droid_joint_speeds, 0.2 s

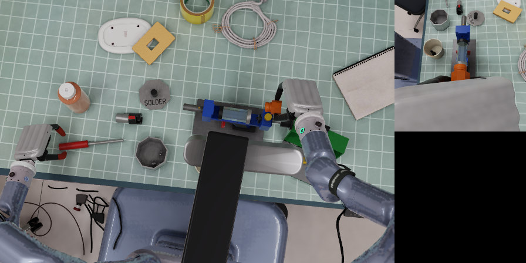R joints 73 -43 15 -117 22 37 -47, 435 -150 230, -8 51 -85, 100 3 -8, 31, tips -13 69 146, -28 114 143, -27 76 81, -46 82 80, -64 89 75. L joints -25 -78 22 -78 64 73 -20, 304 402 47, 17 -66 -73, 97 24 2, 42, tips 13 63 144, 28 121 142, 26 80 79, 43 82 74, 61 89 69. Camera 141 7 1386, 18 2 -98, 13 -99 0

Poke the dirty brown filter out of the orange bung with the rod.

[0.00, 0.00, 0.00, 0.00, 0.00, 0.00, 0.00, 1.00, 0.000, 0.000, 0.000, 0.000, 0.000, 0.000, 0.000, 0.000, 0.000, 0.000, 0.000, 0.000, 0.000, 0.000, 0.000, -0.02, 0.02, 0.01, -0.01, -0.01, -0.05, 0.01, 0.61, 0.000, 0.000, 0.000, 0.000, 0.000, 0.000, 0.000, 0.000, 0.000, 0.000, 0.000, 0.000, 0.000, 0.000, 0.000]
